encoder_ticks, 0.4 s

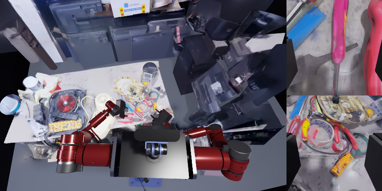R joints 139 -81 -18 101 -15 -67 -119, 364 -41 209, 71 47 -53, 69 -60 39, 51. L joints -102 -87 134 -86 -21 72 50, 423 208 61, 13 -37 -92, -99 0 -14, 60. Camera -85 47 1392, 46 1 -89, 3 -100 1
3627,1122,1848,3197,1873,1280,697,51,887,1057,3575,1074,1804,2862,2613,60

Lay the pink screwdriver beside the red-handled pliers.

3627,1122,1848,3197,1873,1280,697,50,876,1041,3589,1068,1816,2905,2580,60
